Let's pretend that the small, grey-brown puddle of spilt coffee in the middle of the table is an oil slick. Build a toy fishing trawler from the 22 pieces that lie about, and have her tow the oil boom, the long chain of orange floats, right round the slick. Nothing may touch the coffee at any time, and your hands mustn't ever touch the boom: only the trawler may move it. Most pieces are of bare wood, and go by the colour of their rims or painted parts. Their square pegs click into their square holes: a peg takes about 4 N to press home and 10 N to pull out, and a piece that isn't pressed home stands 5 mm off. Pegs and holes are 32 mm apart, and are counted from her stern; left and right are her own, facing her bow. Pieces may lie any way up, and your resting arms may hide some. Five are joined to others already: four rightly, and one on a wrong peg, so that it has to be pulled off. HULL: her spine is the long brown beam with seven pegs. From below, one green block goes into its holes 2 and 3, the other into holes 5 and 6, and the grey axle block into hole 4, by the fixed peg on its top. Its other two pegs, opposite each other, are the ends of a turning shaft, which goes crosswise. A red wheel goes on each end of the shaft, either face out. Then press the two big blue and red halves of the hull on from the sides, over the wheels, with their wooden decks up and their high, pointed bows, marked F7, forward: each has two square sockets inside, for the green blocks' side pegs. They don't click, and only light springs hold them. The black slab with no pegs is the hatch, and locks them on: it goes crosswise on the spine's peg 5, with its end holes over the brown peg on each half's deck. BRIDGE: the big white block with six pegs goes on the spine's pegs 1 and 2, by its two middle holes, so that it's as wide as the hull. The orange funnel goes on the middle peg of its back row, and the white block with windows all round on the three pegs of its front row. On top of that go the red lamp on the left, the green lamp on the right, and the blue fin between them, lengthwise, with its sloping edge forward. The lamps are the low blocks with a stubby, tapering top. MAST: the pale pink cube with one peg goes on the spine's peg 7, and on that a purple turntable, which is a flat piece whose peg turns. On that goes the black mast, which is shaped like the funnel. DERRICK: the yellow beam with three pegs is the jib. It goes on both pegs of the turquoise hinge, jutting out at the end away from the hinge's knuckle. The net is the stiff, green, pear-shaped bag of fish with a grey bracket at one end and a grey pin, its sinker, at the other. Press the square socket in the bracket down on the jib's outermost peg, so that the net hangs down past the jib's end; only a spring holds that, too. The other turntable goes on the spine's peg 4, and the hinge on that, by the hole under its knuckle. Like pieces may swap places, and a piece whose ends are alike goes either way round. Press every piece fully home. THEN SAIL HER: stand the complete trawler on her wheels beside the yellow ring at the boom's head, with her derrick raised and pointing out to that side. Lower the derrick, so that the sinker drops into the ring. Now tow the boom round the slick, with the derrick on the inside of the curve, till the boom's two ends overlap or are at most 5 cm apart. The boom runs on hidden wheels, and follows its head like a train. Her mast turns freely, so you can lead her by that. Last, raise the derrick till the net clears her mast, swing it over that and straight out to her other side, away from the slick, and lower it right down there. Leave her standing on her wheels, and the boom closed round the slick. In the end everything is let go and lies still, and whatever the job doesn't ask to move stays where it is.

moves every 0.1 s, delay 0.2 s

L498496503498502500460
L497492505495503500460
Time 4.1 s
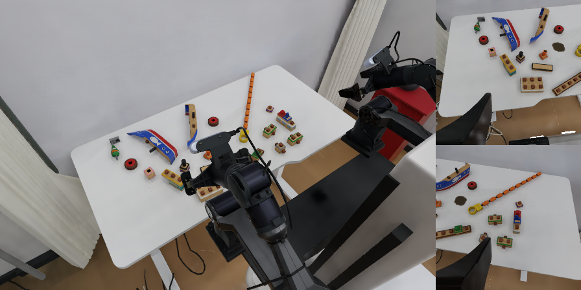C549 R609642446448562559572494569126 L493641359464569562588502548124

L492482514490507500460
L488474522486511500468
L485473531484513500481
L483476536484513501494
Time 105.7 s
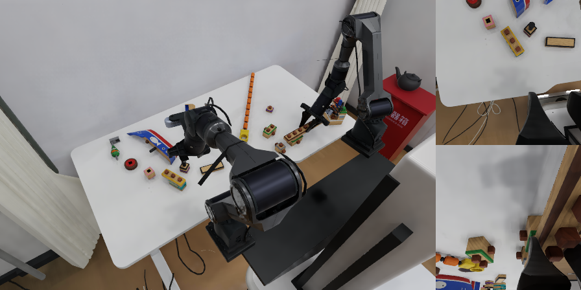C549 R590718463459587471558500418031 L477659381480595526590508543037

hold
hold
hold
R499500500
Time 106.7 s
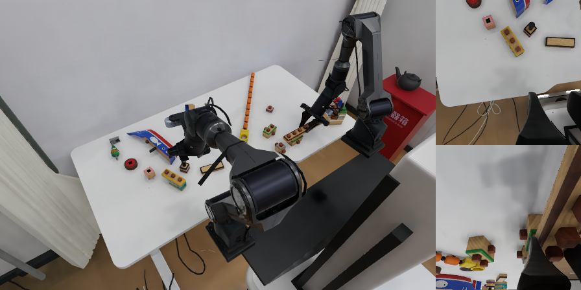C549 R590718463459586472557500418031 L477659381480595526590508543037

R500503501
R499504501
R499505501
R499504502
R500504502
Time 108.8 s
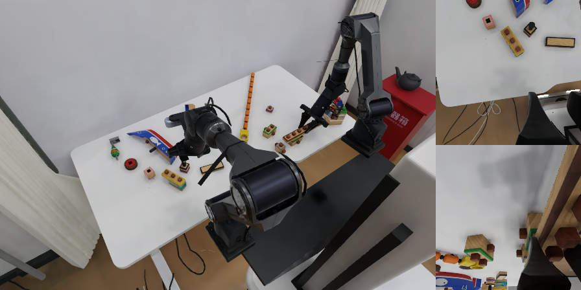C549 R589719462457585471557500418031 L477659381480595526590508543037

R502495501
R502496501
R502496502
R502497503
R501497503
R501497503
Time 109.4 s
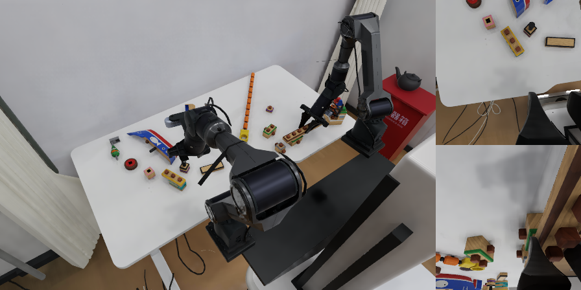C549 R589719462458586470556499417031 L477659381480595526590508543037

R501497503
R501497502
R499498501
R499498500
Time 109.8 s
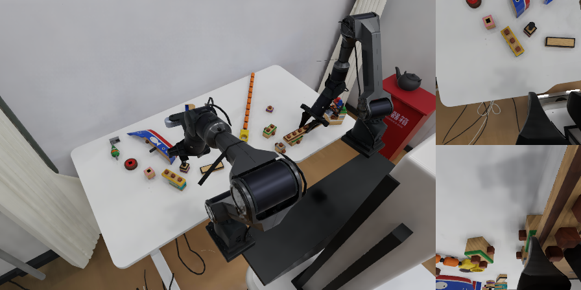C549 R590719463459587471557499418031 L477659381480595526590508543037

R499499499
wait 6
R499500500500499501490
R499501501501499502490
R499501501
hold
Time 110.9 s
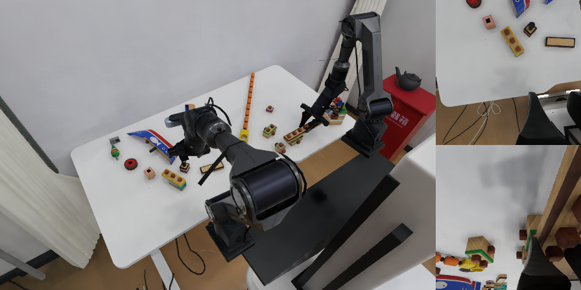C549 R590718463459587471557500418031 L477659381480595526590508543037

hold
hold
hold
hold
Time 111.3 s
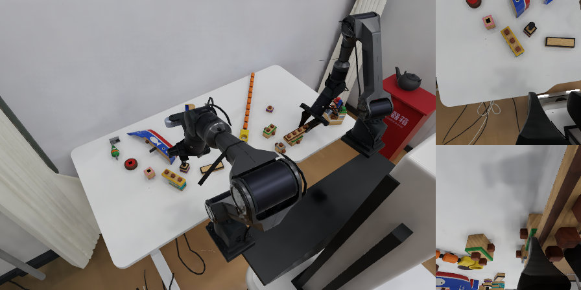C549 R590718463458586472559502419031 L477659381480595526590508543037

hold
hold
hold
R500503501
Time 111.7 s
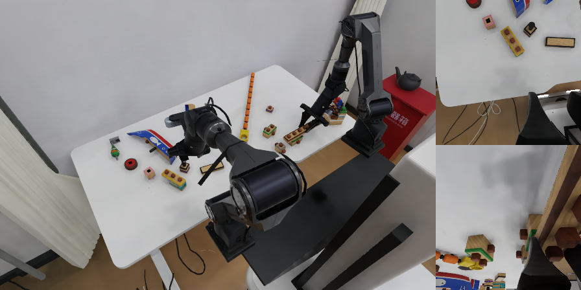C549 R590719463458586472558502419031 L477659381480595526590508543037

R500506501
R500505501
R501505501
R503505502
R503505502
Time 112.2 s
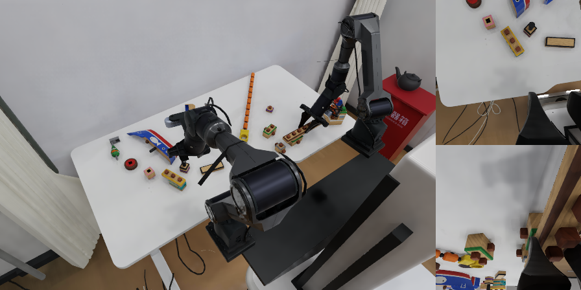C549 R589719463456585471558502419031 L477659381480595526590508543037

R504505502
R504505502501499497490
R504504501
R504504501
R504504501
R504504501
R503504500
R503503500
R503503500
R503503501
R503503500
R503503500
R503503501
R503503501
R503503500
R503503501
R503500501
R503496500
R503497500
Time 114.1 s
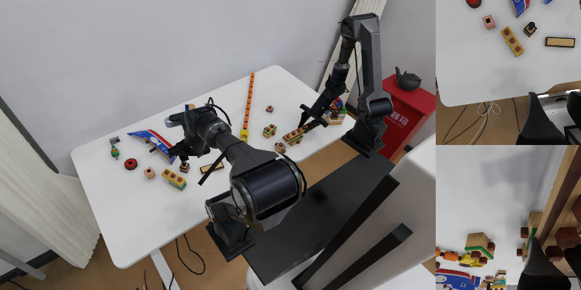C549 R589719463456585471558502419031 L477659381480595526590508543037

R502497501
R501497502
R501498503
R501498503
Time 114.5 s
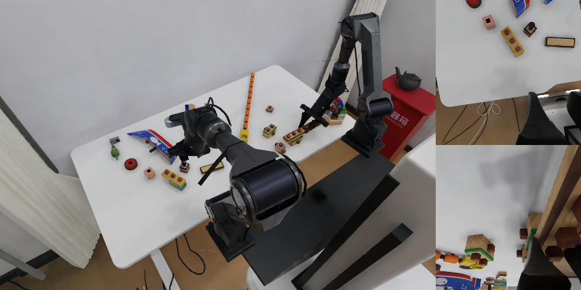C549 R589719463457585471557501418031 L477659381480595526590508543037

R501498502
R500498502
R499498501
R499498500
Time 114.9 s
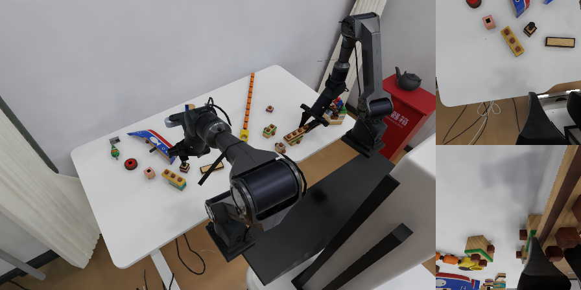C549 R590719463458586471558501419031 L477659381480595526590508543037

R498498500
R498499500
R498499499
R498499499
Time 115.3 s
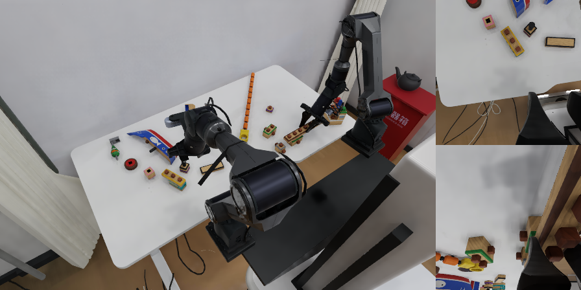C549 R590719464459587472558501419031 L477659381480595526590508543037

R498499499
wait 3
R499500499
hold
hold
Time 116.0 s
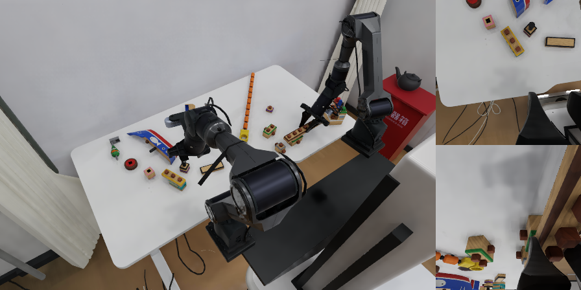C549 R590719463458586472558501419031 L477659381480595526590508543037

R500501500
R501502499
R501502500
R500503500
R500504499
R499506498
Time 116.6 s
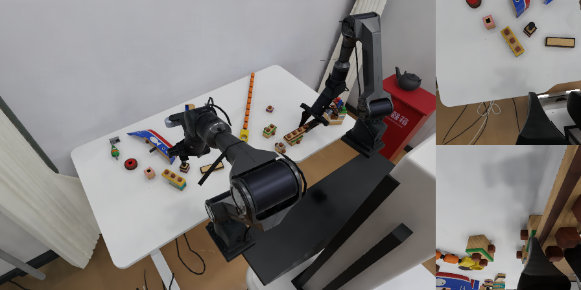C549 R590719464458586472559502419031 L477659381480595526590508543037

R499505498
R500504498
R501504498
R502504499
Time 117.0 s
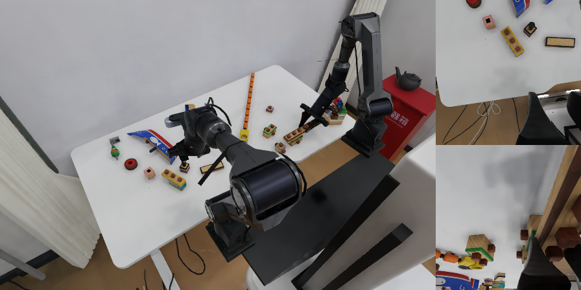C549 R590719463457586472559503419031 L477659381480595526590508543037

R502505499
R502504499
R503504499
R503504499
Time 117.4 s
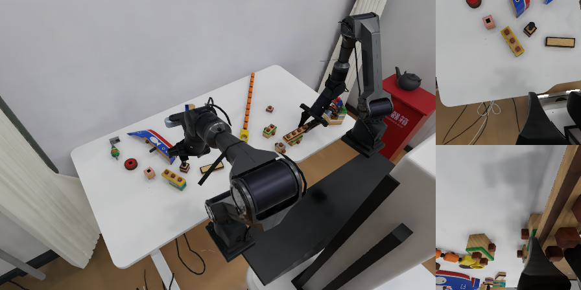C549 R589719463457586472558503419031 L477659381480595526590508543037

R503504499
R503503499
R503503499
R503503500
